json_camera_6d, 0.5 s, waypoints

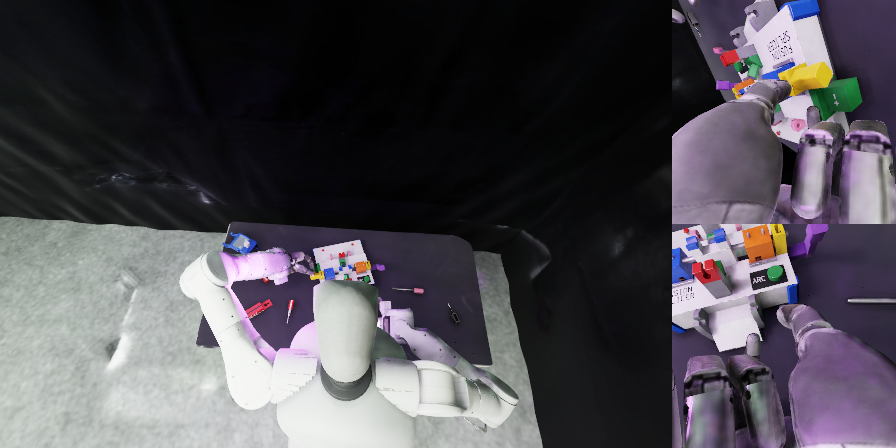R 137 306 1250, -17 -59 79, 79 -56 -25, 30, tips -40 -75 199, -37 -113 198, -18 -75 99, 1 -78 91, 19 -87 80. L -100 197 1317, 58 65 50, -24 -44 86, 29, tips -44 77 197, -42 113 197, -17 75 101, 3 76 93, 21 82 84. Camera 1324, 2 -53 -85
{"right": {"position": [0.137, 0.306, 1.250], "rotation": [-0.596, -0.576, -0.560, 0.785, -0.564, -0.255], "gripper": 0.030, "thumb": [-0.040, -0.075, 0.199], "index": [-0.037, -0.113, 0.198], "middle": [-0.018, -0.075, 0.099], "ring": [0.001, -0.078, 0.091], "little": [0.019, -0.087, 0.080]}, "left": {"position": [-0.100, 0.197, 1.317], "rotation": [-0.779, 0.619, 0.097, -0.245, -0.442, 0.863], "gripper": 0.029, "thumb": [-0.044, 0.077, 0.197], "index": [-0.042, 0.113, 0.197], "middle": [-0.017, 0.075, 0.101], "ring": [0.003, 0.076, 0.093], "little": [0.021, 0.082, 0.084]}}

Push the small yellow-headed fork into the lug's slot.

{"right": {"position": [0.136, 0.415, 1.246], "rotation": [-0.250, -0.921, -0.298, 0.946, -0.298, 0.130], "gripper": 0.030, "thumb": [-0.040, -0.075, 0.199], "index": [-0.037, -0.113, 0.198], "middle": [-0.018, -0.075, 0.099], "ring": [0.001, -0.078, 0.091], "little": [0.019, -0.087, 0.080]}, "left": {"position": [-0.100, 0.196, 1.318], "rotation": [-0.779, 0.619, 0.096, -0.246, -0.443, 0.862], "gripper": 0.031, "thumb": [-0.043, 0.078, 0.197], "index": [-0.041, 0.113, 0.197], "middle": [-0.017, 0.075, 0.101], "ring": [0.003, 0.076, 0.093], "little": [0.021, 0.082, 0.084]}}
